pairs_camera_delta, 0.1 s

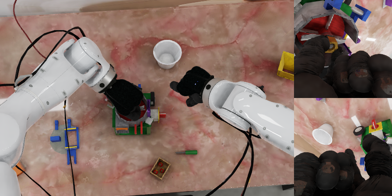R 114 -11 1056, -23 47 85, 46 82 -33, 33, tips 8 -124 200, 6 -170 199, 8 -122 129, 21 -120 123, 32 -118 111. L -47 27 1109, 0 37 93, 91 38 -15, 20, tips -4 125 187, -7 162 189, -1 122 126, 9 123 120, 18 125 100. Camera 1214, 0 -35 -94

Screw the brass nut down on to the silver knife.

R: position x=+0 y=+0 z=+0 rotation rx=+0.1 ry=-0.1 rz=+0.0 grip=+2 thumb thumb_x=+0 thumb_y=+0 thumb_z=+0 index index_x=+0 index_y=+0 index_z=+0 | L: grip=+10 thumb thumb_x=-1 thumb_y=+0 thumb_z=+0 index index_x=+0 index_y=+1 index_z=+0 middle middle_x=+0 middle_y=+0 middle_z=+0
